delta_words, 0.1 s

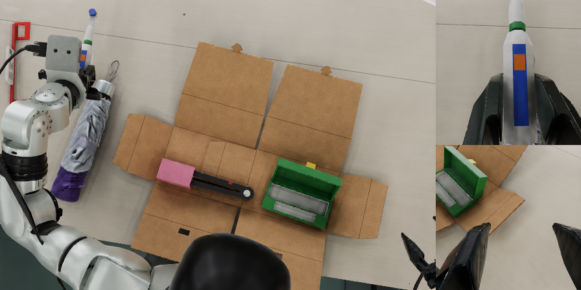R 321 796 39, -36 58 73, 90 0 44, 56. L -234 826 321, 6 72 69, 99 2 -11, 24. Camera 922, 0 98 22, 100 0 0

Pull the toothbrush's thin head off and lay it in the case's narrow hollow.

R right 0 tipaway 0 open 1 L right 37 up 4 near 23 tipaway 1 cw 12 tipright 1 close 24
